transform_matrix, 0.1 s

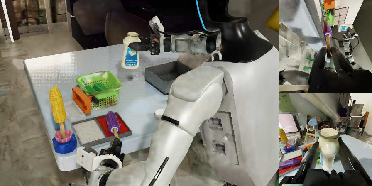R 428 -150 193, 80 59 -5, 59 -81 -1, 44. L 243 114 29, 56 -83 -8, -9 -15 98, 9. Camera -261 594 571, 58 -66 -48, -75 -66 0
right matrix: 0.050 0.592 0.804 0.428 0.019 -0.806 0.592 -0.150 0.999 -0.014 -0.051 0.193; gripper: 0.044
left matrix: 0.825 -0.085 0.559 0.243 0.544 -0.152 -0.825 0.114 0.155 0.985 -0.079 0.029; gripper: 0.009

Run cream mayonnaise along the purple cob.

right matrix: 0.024 0.580 0.814 0.428 0.018 -0.815 0.580 -0.158 1.000 0.000 -0.030 0.191; gripper: 0.000
left matrix: 0.826 -0.077 0.558 0.241 0.543 -0.152 -0.826 0.113 0.149 0.985 -0.083 0.027; gripper: 0.000
